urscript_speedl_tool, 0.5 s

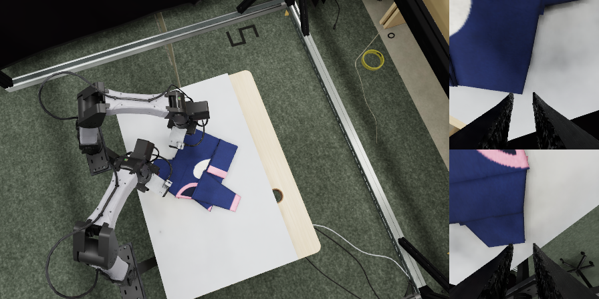R -276 1159 171, 0 100 -1, -50 -1 -87, 33. L -149 1158 367, -1 100 0, -97 -1 23, 32. Camera 1218, 0 97 24, 100 0 0

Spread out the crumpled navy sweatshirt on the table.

speedl(in_tool([-0.005, 0.001, 0.036, -0.01, 0.00, -0.07]), a=5) # right
rq_move(167) # right
speedl(in_tool([-0.001, 0.002, 0.035, 0.00, 0.00, 0.00]), a=5) # left
rq_move(169) # left
